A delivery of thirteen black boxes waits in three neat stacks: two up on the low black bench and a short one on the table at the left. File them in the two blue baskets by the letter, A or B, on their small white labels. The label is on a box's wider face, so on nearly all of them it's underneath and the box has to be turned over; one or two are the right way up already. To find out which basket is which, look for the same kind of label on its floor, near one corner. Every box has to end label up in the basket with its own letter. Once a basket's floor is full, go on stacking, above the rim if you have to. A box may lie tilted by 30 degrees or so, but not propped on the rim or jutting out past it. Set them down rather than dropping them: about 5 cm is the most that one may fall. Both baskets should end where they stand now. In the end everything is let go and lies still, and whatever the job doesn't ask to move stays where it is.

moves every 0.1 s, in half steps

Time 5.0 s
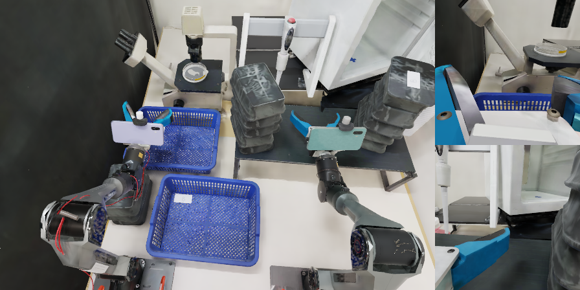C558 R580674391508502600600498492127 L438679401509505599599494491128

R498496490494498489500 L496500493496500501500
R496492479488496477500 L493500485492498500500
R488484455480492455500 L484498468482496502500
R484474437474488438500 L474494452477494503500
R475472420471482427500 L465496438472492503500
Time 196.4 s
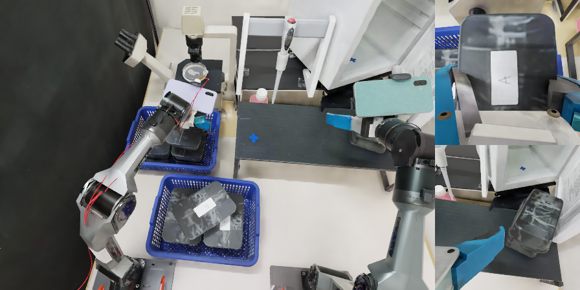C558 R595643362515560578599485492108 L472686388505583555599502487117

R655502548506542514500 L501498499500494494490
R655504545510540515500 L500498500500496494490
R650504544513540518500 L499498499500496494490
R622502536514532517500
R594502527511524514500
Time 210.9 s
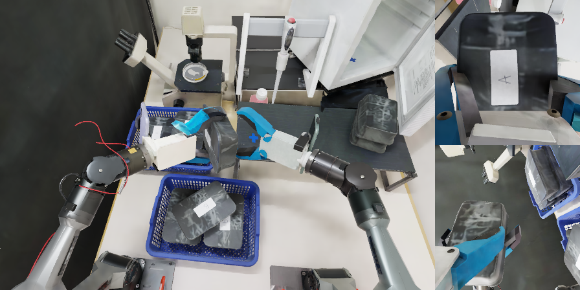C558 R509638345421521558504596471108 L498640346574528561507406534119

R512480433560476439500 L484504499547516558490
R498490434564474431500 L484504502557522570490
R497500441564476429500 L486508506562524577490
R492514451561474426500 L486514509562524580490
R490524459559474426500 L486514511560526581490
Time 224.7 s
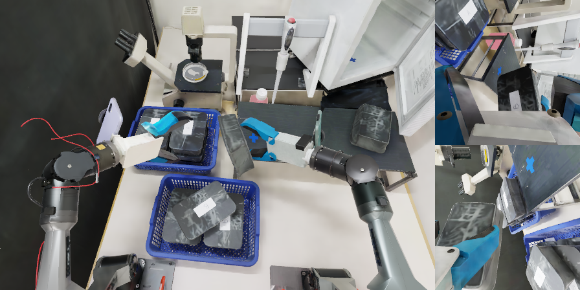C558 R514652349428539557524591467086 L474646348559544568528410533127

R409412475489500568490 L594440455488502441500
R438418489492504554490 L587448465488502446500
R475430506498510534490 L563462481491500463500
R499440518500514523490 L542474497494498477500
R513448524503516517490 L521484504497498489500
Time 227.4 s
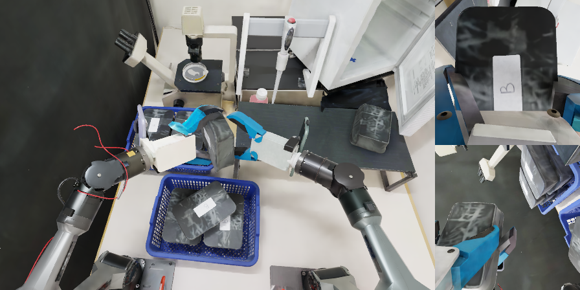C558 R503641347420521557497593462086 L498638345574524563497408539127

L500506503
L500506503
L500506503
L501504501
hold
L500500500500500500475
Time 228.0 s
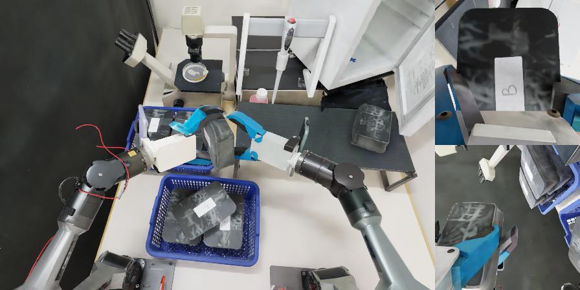C558 R503641347420521557497593462086 L499639345574525563498408539124

L500500500500500500475
L500500500500500500481
L500500500500500500482
L500500500500500500482
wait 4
R500500500500500500524
R500500500500500500524
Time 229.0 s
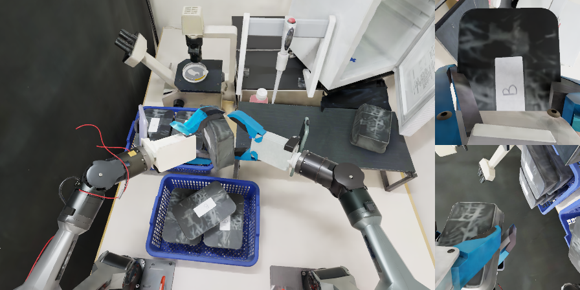C558 R503641347420521557497592462100 L499639345574525563498408539121

R500500500500500500515
hold
hold
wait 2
R511502503
R523504503501500499500
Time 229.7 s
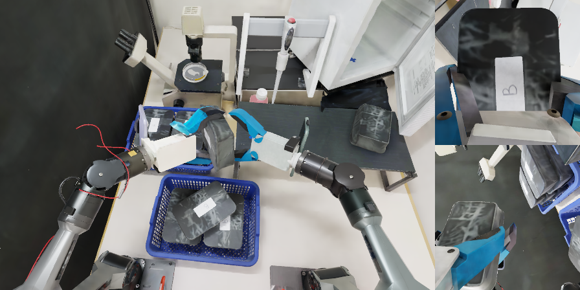C558 R504641346420521556497592462108 L499639345574525563499408539121

R537494488517494486500 L493500499507502507490
R548484474532490473500 L487500496514504517490
R531476454550484454500 L486504497532512539490
R511476443562480443500 L483506500549516559490
R497482446567480434500 L483506506560520573490
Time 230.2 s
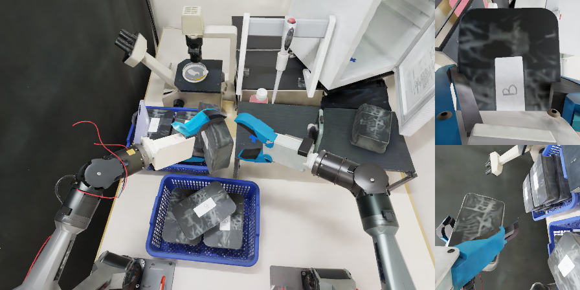C558 R509635339420524555522597490108 L496640345572530563520405522121

R494490452569480433500 L485510510564524580490
R491504460567478431500 L483510514564526583490
R491512472564478431500 L482510516563526584490
R490524485562478432500 L479510516563526584490
R490530496562476432500 L478508517562528586490
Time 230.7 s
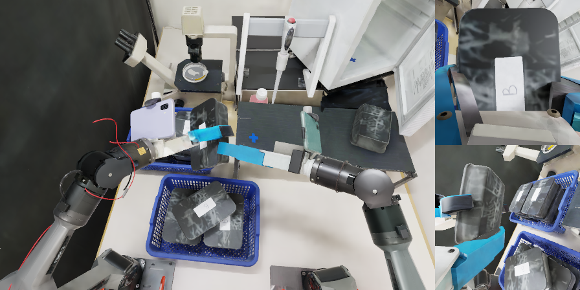C558 R505636329423537552559571539108 L494642347565541565568431475121

R492532500560474433500 L476508519560530587490
R490532502560472436500 L475506520559530589490
R492532503560468436500 L473504521559530589490
R493530504559466437500 L472500526559530589490
R496526504559468440500 L472496529557530590490
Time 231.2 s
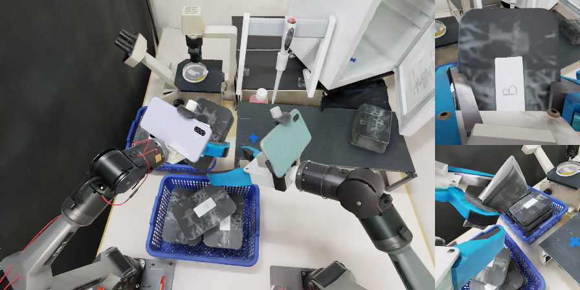C558 R503641324428549550564519574108 L491644349553551568581493441121

R497524503556468443500 L473494527555528590490
R499520507545476454500 L476492524545522575490
R499516510534482466500 L478492523536516558490
R500512511521490479500 L483490517523508534490
R500510514513496487500 L487490513514504520490
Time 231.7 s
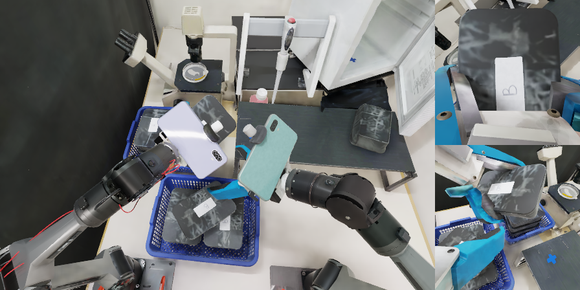C558 R502644322433554551553486584108 L488643351543553573566536435121

R499506516507498493500 L490492510509502511490
R497504514504500496500 L492494509507502510490
R497504514504500496500 L492494509506502508490
R499504513504500496500 L492494509506502508490
R499504510 L493494507504500507490
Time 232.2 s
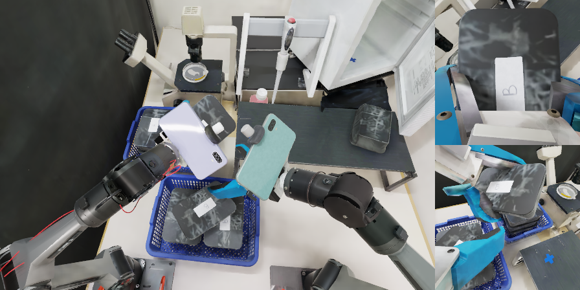C558 R502645323434555552552484584108 L488643352542553573564540434121

R499500507 L494494506
R497498506 L496496504
R497496503
R497496503
R499494501
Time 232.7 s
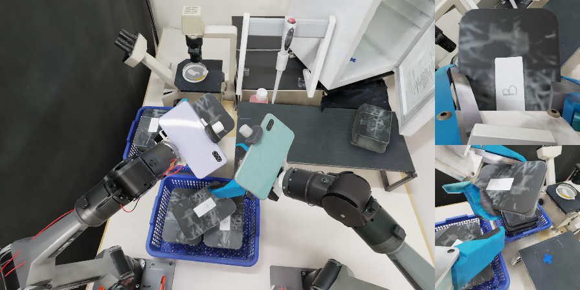C558 R502645324434555552552483584108 L487643352541553574564541435121

R499496501
hold
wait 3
R521504513499508499500 L501508487496502499490
R544508524497514500500 L503516477493504499490
R585518544494530497500 L504538450483506495490
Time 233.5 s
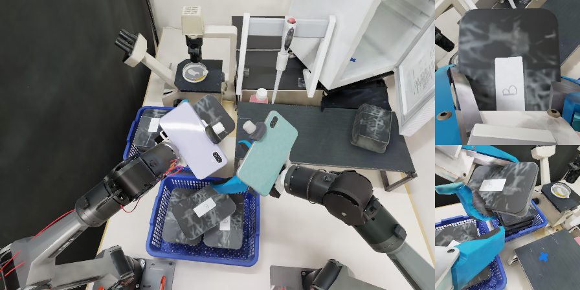C558 R506645327437554556556482581108 L488644351541554573563540434121

R619528558491540494500 L504556425474508492490
R639538558487548493500 L502574401467510490490
R648544558486550492500 L503582391463510489490
R649544554486550494500 L505586384459510488490
R649544554487550496500 L504586381457510489490
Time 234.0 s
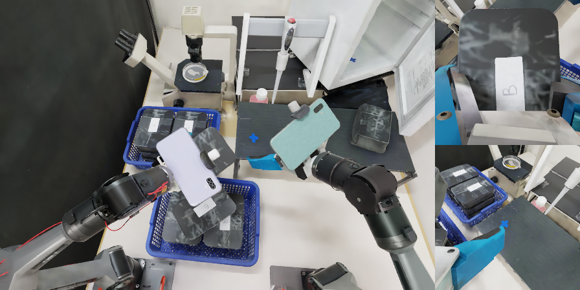C558 R535649343463559572581483556108 L488658332549566557559523423121

R648542549489550497500 L503584380456508491490
R648542549489550500500 L503584380455508492490
R649544551489550500500 L501580408460504498490
R649544554490548504500 L501574436469502503490
R649542554494546506500 L500552463479500504490
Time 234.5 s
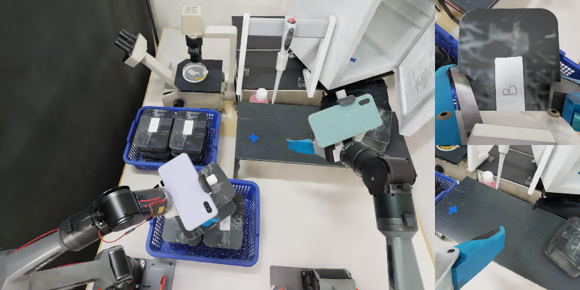C558 R567655355491563577596484524108 L489673315552577538555503417121

R652540554496546507500 L498536479487498504490
R653540552499544510500 L498524487492498503490
R655538554503544511500 L498518490493498501490
R656536552507542513500 L498516490493498501490
R657534551509542514500 L498514490493498501490
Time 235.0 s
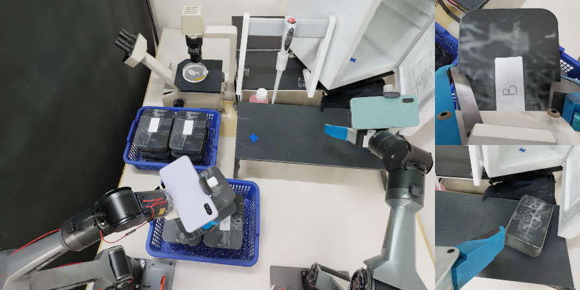C558 R600663366513562577599489492108 L489674314551578537555503417121

R659532547511540514500 L497512492493498501490
R657530545514540514500 L497512492493498501490
R628516536514532511500 L500510492
R598508529514524508500 L499508496
R554500516510514507500 L499506499
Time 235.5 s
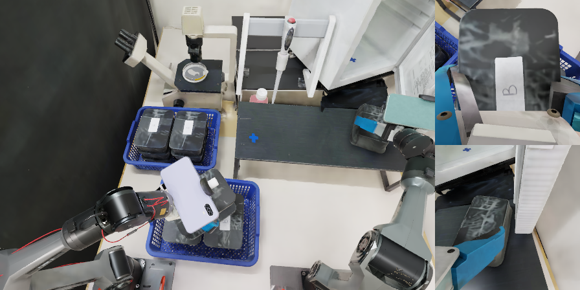C558 R627669374527558577595497469108 L489675313551579535555501417121

R523496508507506504500
R504494501
R501494499
R501496499
R501496499
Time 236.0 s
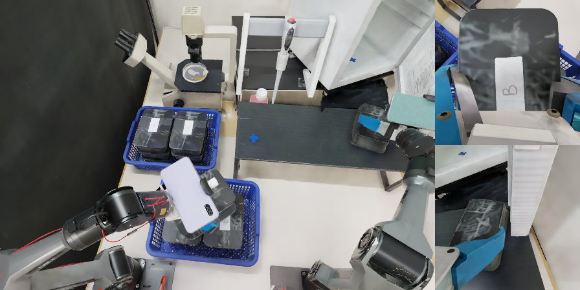C558 R629669375528557577595499467108 L488676313551579534556501417121

hold
hold
hold
hold
hold
R509514514499504501500 L500514500497500503490
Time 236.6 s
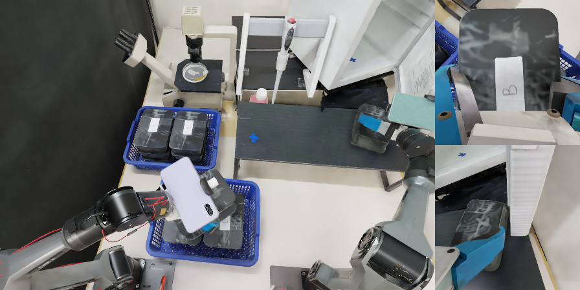C558 R629669375528557578594500467108 L488676313550579534556500417121

R519528530497508503500 L500528500496500507490
R527542544497510503500 L500540500493500510490
R529552553497510503500 L501542501493500510490
R522546546497506503500 L504534501494502509490
R516536538 L507526501497502506490
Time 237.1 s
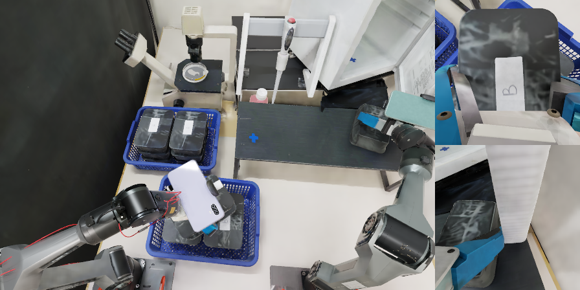C558 R635677382530559575592502461108 L487685312543585530557500418121

R507520524 L509512503
R503508514 L507502504
R499500510 L507498504
R497498509 L506496503
R496500507 L506496503
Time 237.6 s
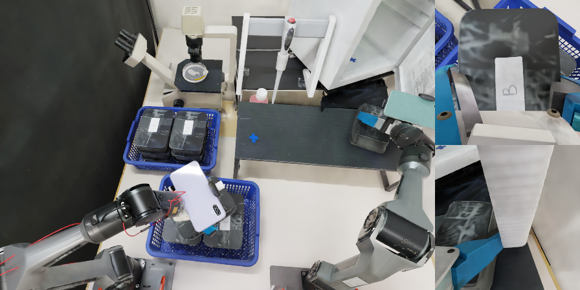C558 R636679384531559575592502461108 L488686312542586529557500418121

R497502506 L506496503
R499502504 L506496503
L503498503
hold
hold
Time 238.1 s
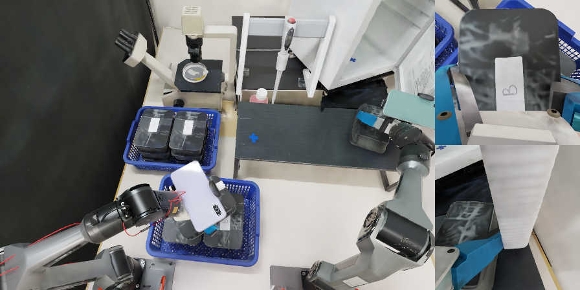C558 R635679385531559575592502461108 L488686313543585530556500417121

hold
hold
R500500500500500500470 L500498500500500500514
R500500500500500500470 L500498500500500500508
R500500500500500500483 L500500500500500500506
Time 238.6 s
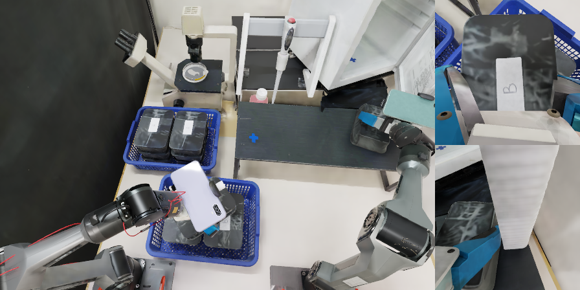C558 R635679385531559575592502461093 L488686313543585530556500417126

R500502500499500499485
R500502500499500499486
R500500500500500500486
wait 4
R499488499 L499494499
R496476499 L499490499
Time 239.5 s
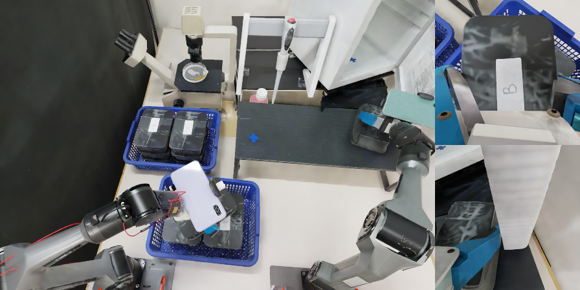C558 R635679385531559574592501461093 L489685313543585530556500417127

R448450496503496508490 L497464503504496493500
R402428494504496516490 L493442507507492487500
R357430492506494525490 L480424526507478476500
R333436487507492530490 L469414543507462467500
R327452479506492534490 L460424556501450465500
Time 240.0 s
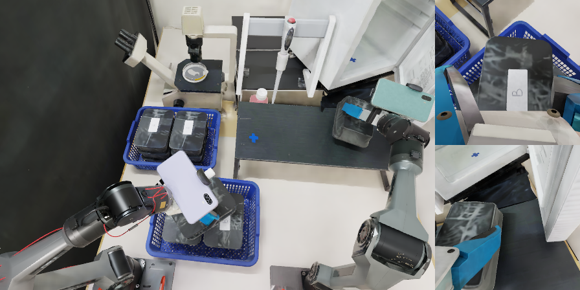C558 R613668385520560577593514465093 L486674317550578539566495425127

R326466469503494537490 L458432560497444463500
R327480456499496541490 L461440560491442460500
R328484449496496541490 L468444555488442458500
R333484439495496545490 L485446544484446451500
R337484429493496547490 L498448537481448445500
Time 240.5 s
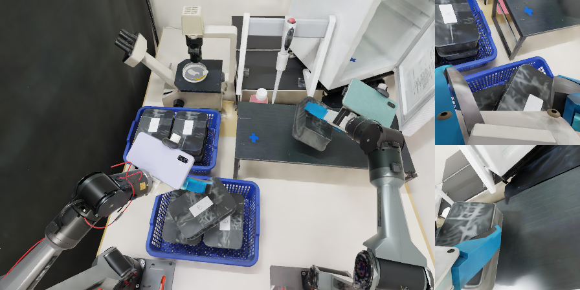C558 R576663377499563577587538470093 L479664329549569554586472458127

R341480422492496554490 L516446527478454439500
R339474418492496559490 L529444522477458435500
R341462425492494571490 L534440519477460432500
R345450432492494579490 L536438521475462431500
R348442441494490586490 L527442521472462431500
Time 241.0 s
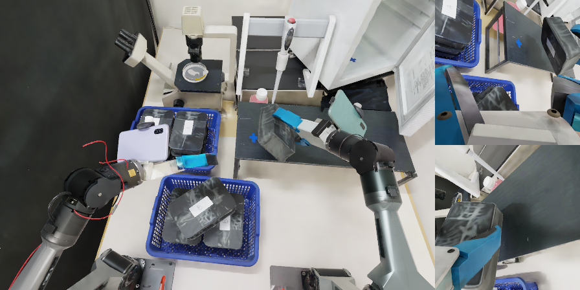C558 R548658365473561574569566471093 L483656334557557559576437487127

R352438448494486586490 L520446522468462432500
R352438445490484588490 L514446520467462434500
R357440441488482586490 L510446518465462432500
R361440436484480585490 L509446517467464431500
R366438433482480584490 L507444515468466430500
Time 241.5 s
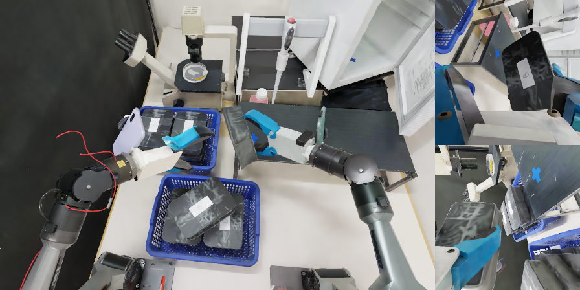C558 R515648353432538563521592467093 L485646339563543565537410524127

R396442446485484567490 L513444515472472434500
R423448458488488552490 L519448515475476439500
R459460476495494531490 L521462513485484458500
R483472489497498517490 L520474508493490473500
R496482493499500510490 L514482503497494486500
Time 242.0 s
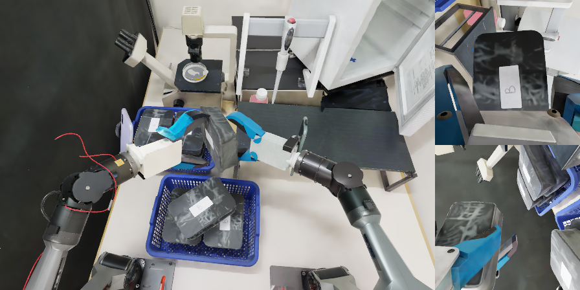C558 R503642347421523556500593463093 L489639343565532569506407537127

R499488493499500507490 L506488500499496493500
R499488493499500507490 L501492499499496496500
R499488493499500507490 L501492499
R499490493 L501490499500498494500
R497492494 L500488500500498494500
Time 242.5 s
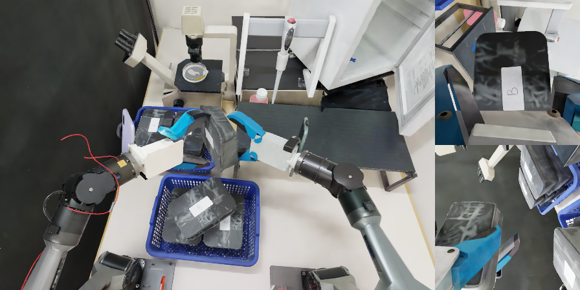C558 R503641346420521557498593463093 L489639343564532570505408538127

R499496496 L501490499
L501492499
L501494499
hold
hold
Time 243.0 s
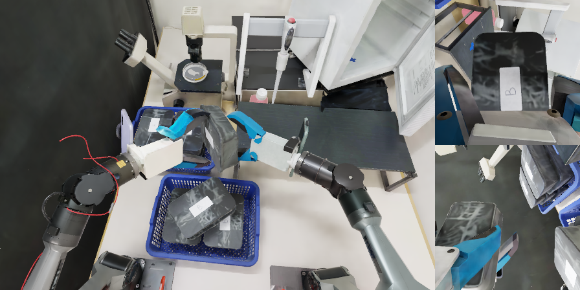C558 R503641346420520557497593463093 L489638343564531570503408538127

hold
hold
L510502501
L517502505500502497500
L524504510
L527510515501500499500
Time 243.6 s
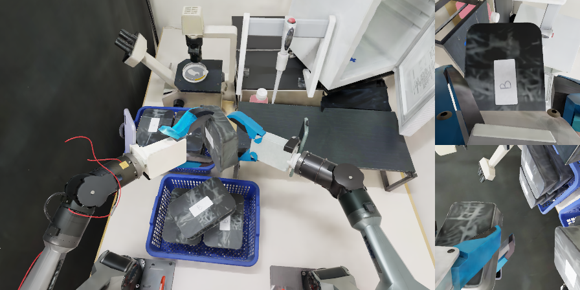C558 R503641346420520557497593463093 L492636342566528570501407536127

L531512517
L530520521
L526520520
L521518518
L511516514
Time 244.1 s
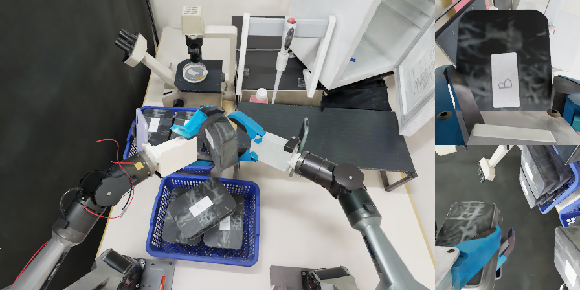C558 R503641346420520557497593463093 L498637343567527570500407536127

L504512513
L500508511
L500508508
L500508508
L500508508
